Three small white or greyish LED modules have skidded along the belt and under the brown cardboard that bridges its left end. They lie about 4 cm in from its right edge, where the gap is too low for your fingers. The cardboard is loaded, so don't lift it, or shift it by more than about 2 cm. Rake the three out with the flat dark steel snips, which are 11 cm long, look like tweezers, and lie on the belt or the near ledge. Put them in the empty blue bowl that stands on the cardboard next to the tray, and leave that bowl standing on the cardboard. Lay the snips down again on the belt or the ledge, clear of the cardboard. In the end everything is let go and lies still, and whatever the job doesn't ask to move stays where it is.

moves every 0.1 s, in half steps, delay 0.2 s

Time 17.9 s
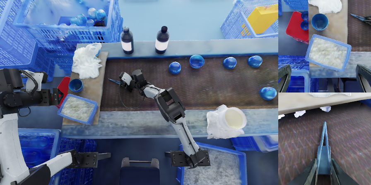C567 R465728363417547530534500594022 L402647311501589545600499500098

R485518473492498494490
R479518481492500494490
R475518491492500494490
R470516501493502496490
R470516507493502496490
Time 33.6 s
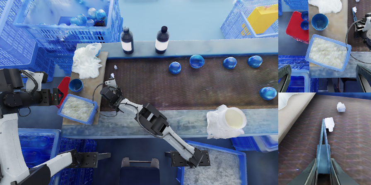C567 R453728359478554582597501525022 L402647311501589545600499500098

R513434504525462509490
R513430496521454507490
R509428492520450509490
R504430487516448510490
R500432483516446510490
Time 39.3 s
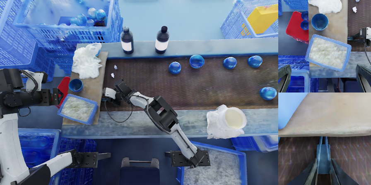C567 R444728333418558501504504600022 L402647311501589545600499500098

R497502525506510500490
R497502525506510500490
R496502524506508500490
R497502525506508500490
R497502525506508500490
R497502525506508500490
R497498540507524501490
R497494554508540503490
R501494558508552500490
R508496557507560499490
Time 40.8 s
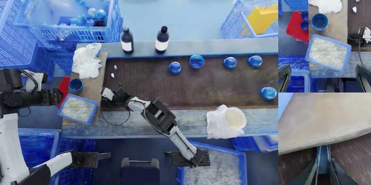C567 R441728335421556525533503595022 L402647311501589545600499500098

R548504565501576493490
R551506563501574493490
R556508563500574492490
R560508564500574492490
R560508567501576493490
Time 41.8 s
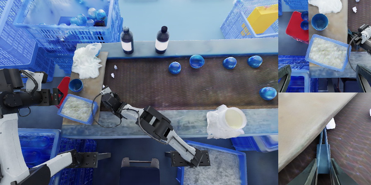C567 R444728341452559565581502559022 L402647311501589545600499500098

R576508534504566496490
R568504531504558496490
R556500529504550499490
R535492530507534501490
R518484533511520503490
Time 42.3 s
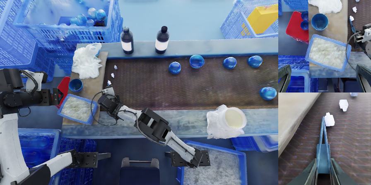C567 R451728343474559576595501531022 L402647311501589545600499500098

R510476530517506506490
R505466528520494509490
R511460520524482510490
R514452509523468509490
R531448509518460507490
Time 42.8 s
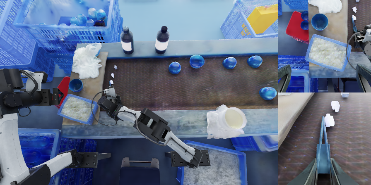C567 R453728344477556580596501527022 L402647311501589545600499500098

R541446513514454506490
R558450522511454506490
R566450527511454506490
R544450530511468506490
R542448526511464506490
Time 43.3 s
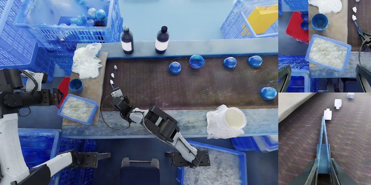C567 R464728340455555571585501553022 L402647311501589545600499500098

R545446520511456506490
R561448513511450506490
R564448519511452506490
R544448519513462507490
R530454521511472506490
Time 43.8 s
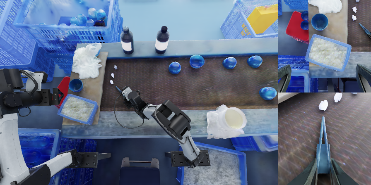C567 R476728340441557557570502571022 L402647311501589545600499500098

R524460524513482504490
R525464528511490503490
R525466528510496501490
R524472530508500500490
R522478531508504500490
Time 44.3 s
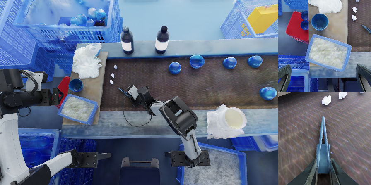C567 R482728340431557545556503583022 L402647311501589545600499500098

R521484533507506499490
R521490533506508497490
R522494534504510496490
R521496535503510497490
R521496535503510497490
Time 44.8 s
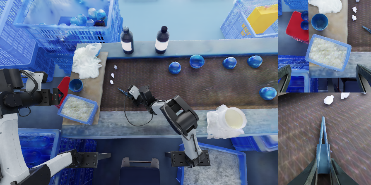C567 R482728340430557543554503584022 L402647311501589545600499500098

R520496534503510497490
R521496535506512497490
R521496535506512497490
R521496535506512497490
R521496535506512497490
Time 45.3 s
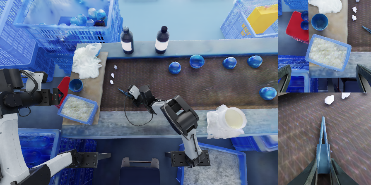C567 R482728340429557542553504585022 L402647311501589545600499500098

R521496535506512497490
R521496535506512497490
R517496528506512497521 L504508521503488500460
R514496523506512497521 L511516542506476500460
R514496520506512497518 L527532558501476499460
R515496521506514497500 L535544567499478499479
R515496518504514496500 L539550568497480497489
R515496518504512496500 L524536550499482499500
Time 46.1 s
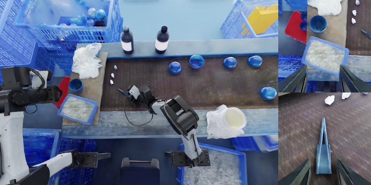C567 R482728340429557542553503585041 L407651316499590544600498506039

R518482518503512497500 L525534548500482500500
R520466517503512497500 L529536550500482500500
R523452514503512497500 L542548557497484500500
R520454517504512499500 L529542544497486500500
R524428521507510501500 L527542547497484500500
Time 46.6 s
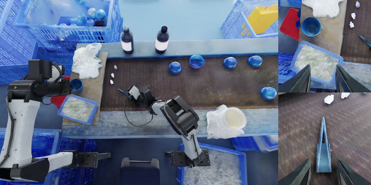C567 R483728339431558543554503584041 L415658324498591542599498511039

R528404523510510504500 L529542547497484500500
R535382524511510506500 L541548555494484500500
R545368531518508510500 L546552561494484500500
R555362538525508514500 L546546564496484501500
R565368537527504516500 L545538562499482501500
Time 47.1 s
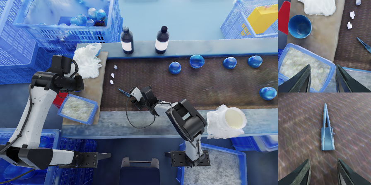C567 R489726333436567538556506583041 L423668332496594535599498516039

R565376531527502516500 L545538562499482501500
R563376530527500516500 L542542560497482500500
R562376529528498514500 L542546557496482501500
R563376527530498513500 L544546558496484501500
R565378526530498513500 L546546558496484501500
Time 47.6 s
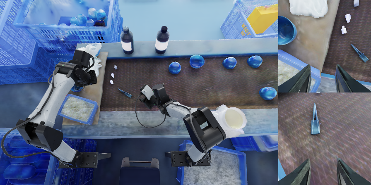C567 R505716332437567539559508580041 L433678344495595529597498523039

R568382523528498511500 L546546558496484501500
R542398526528496511500 L528532537496488504500
R517414528530496510500 L524538533496488504500
R501430530528496509500 L522544534496488504500
R494432531528498509500 L529552550497488503500
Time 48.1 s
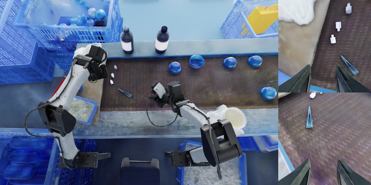C567 R519706331436565541560509580041 L443687355495596528596497529039

R496426538531498509500 L522548534497490503500
R496424541531500509500 L517560526496490504500
R496428541531500509500 L513566521496490504500
R493438538527500507500 L514572531497490503500
R494456534520502506500 L511562526499492504500
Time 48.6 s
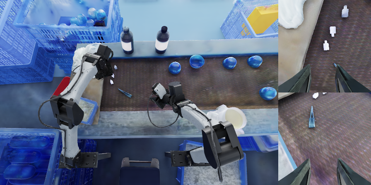C567 R518703330434563541558507581041 L449697363494596526594497534039

R497472525513502504500 L507554518499494504500
R500486514507502501500 L504542513499496504500
R501496507 L503542511499496504500
L500546508496496504500
L500544506496496504500
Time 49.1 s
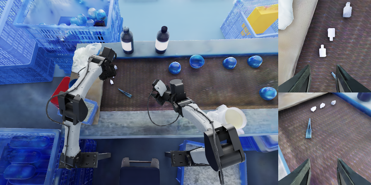C567 R518698334433557546558501582041 L450706365493597524593498536039

L500536506497496506500
L500530506497496506500
L500530506497496506500
L500530506497496506500
L500530503497498506500
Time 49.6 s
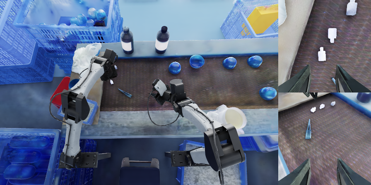C567 R518698335433557547558501582041 L451711366493597522593499537039

L499524501
L499518501
L500514500
L499514499
L497516497497498506500
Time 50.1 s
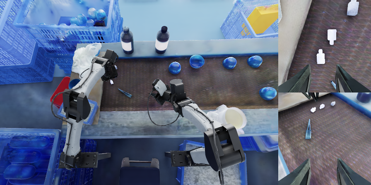C567 R518698335433557547558501582041 L451714367493597521593499537039

L497516497497498506500
L497514497
L499508499
hold
L497496500
L497498497
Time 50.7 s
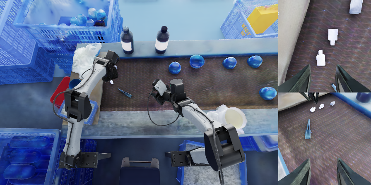C567 R518698335433557547558501582041 L451716367491597521593501537039

L497500494
L499500496
hold
hold
hold
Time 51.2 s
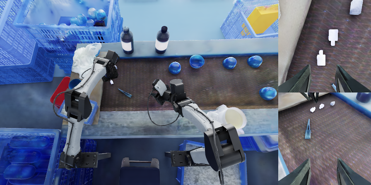C567 R518698335433557547558501582041 L451715367490597520593502538039

hold
L499510499
L499518499
L496534499
L497538500
L497538503
L500524508
L499520510
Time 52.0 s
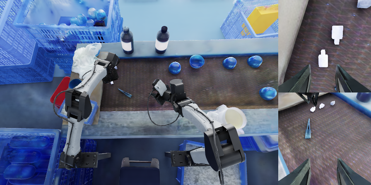C567 R518698335433557547558501582041 L450720365489598518593503538039

L499518510
L497524506
L497526503
L497528503
L497528503
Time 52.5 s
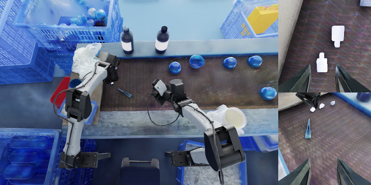C567 R518698335433557547558501582041 L450723366490598520593502538038

L499522504
L500518503
L499516501
L497518500
L497516500
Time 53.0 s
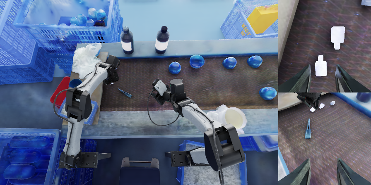C567 R518698335433557547558501582041 L451725366490597521593502538038

L497516500
L497514497
L499510499
hold
hold
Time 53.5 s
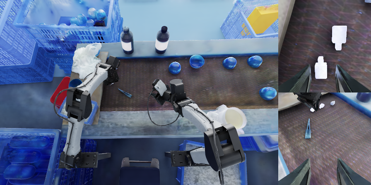C567 R518698335433557547558501582041 L450727366490597520593502538038

hold
hold
hold
L500498500501500499461
L500498500501500499461
L500498500500500500484
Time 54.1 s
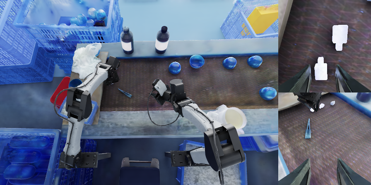C567 R518698335433557547558501582041 L450727366490597520593502538016

L500496500500498500485
L500496500500498500485
L497498494497498500490
L496498487494498500490
L492478477491500503490
L489458466487500504490
L489416469490500501490
L490372473494502500490
L487344490507504496490
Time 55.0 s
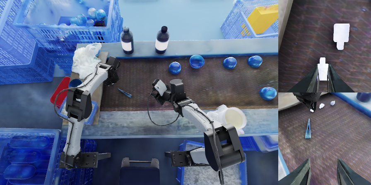C567 R518698335433557547558501582041 L450727364489598518593504537016

L482328504516506493490
L456352498516506493490
L434386493513506496490
L438426486506506497490
L432452480
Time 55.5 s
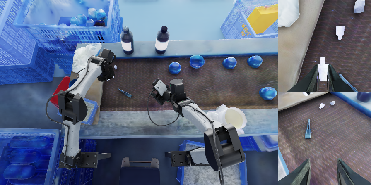C567 R518698335433557547558501582041 L445706363491597520593502536016

L434464478501506499490
L427466474501506499490
L446458488509506497490
L446452494511506497490
L445454493511506497490
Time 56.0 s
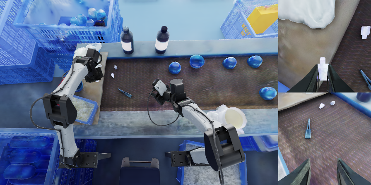C567 R518698335433557547558501582041 L429703358490598516593504536016

L431456487509506497490
L445460493509504497490
L442458495511504497490
L442458495511506497490
L431458490511504497490
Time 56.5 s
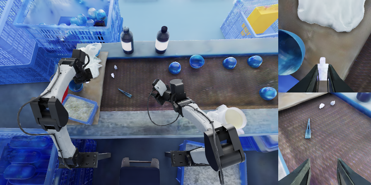C567 R518698335433558547558501582041 L414701355490598516593503536016

L446458497513504499490
L442462504516502499490
L441468508520500500490
L445472510520500500490
L455498511517500500490
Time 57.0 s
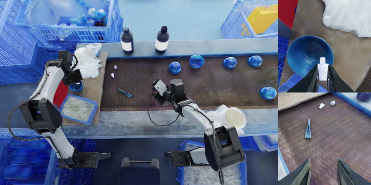C567 R518698335433558547558501582041 L402700353491598517593502537016

L470514515517500500490
L489516517517502500490
L499516513513502499490
L501508513511502500490
L501508510508502500490
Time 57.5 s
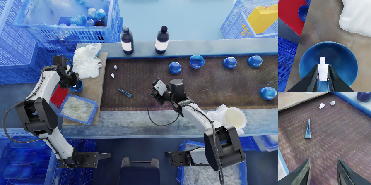C567 R518698335433558547558501582041 L394707351490598519592502538016

L501508504506502500490
L503508503
L503508503504502499490
L503506503
L501504504503500497490
